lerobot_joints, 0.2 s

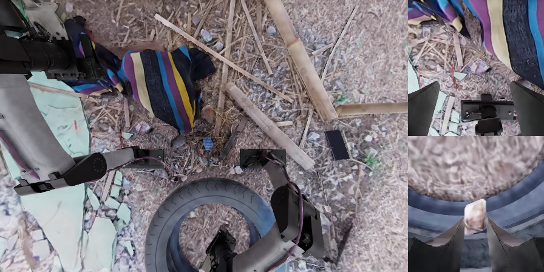R joints 144 113 92 -59 -2 0, -310 -84 178, -15 7 -99, 58 81 -3, 27. L joints 12 85 111 -87 5 10, 277 350 408, 49 1 -87, 1 -100 -1, 87. Camera 53 3 854, 7 -1 -100, 0 -100 1
{"right_j1.pos": 144.5, "right_j2.pos": 113.3, "right_j3.pos": 91.5, "right_j4.pos": -59.0, "right_j5.pos": -1.8, "right_j6.pos": 0.1, "right_grip.pos": 31, "left_j1.pos": 11.9, "left_j2.pos": 85.0, "left_j3.pos": 110.6, "left_j4.pos": -86.5, "left_j5.pos": 4.9, "left_j6.pos": 10.2, "left_grip.pos": 100}

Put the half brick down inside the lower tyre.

{"right_j1.pos": 146.1, "right_j2.pos": 119.4, "right_j3.pos": 87.6, "right_j4.pos": -52.7, "right_j5.pos": -0.3, "right_j6.pos": 0.5, "right_grip.pos": 8, "left_j1.pos": 11.9, "left_j2.pos": 85.0, "left_j3.pos": 110.6, "left_j4.pos": -86.5, "left_j5.pos": 4.9, "left_j6.pos": 10.2, "left_grip.pos": 100}
